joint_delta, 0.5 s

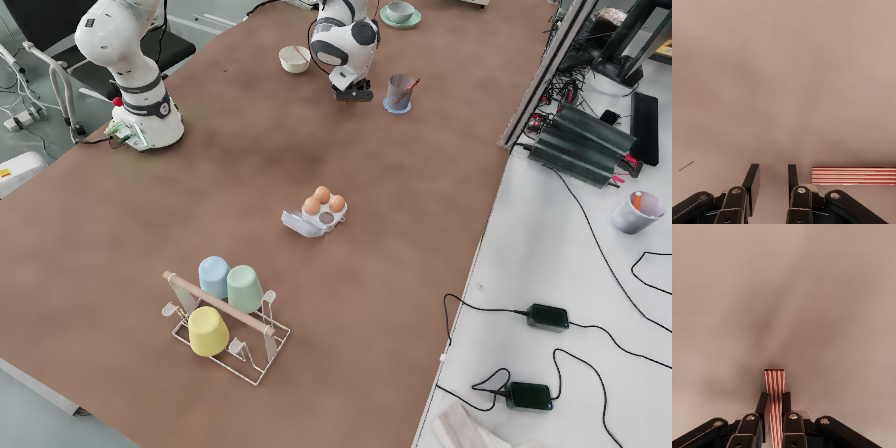R joints 21 39 22 -112 27 150 74, 420 -52 16, -22 38 -90, -86 -50 0, 15. L joints -44 33 -9 -114 11 142 -89, 362 60 26, -2 6 -100, 49 -87 -6, 27. Camera 848 -1139 871, -21 54 -82, 89 44 6

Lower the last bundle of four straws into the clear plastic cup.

R562395445526383413589499 L603322504339458487622499
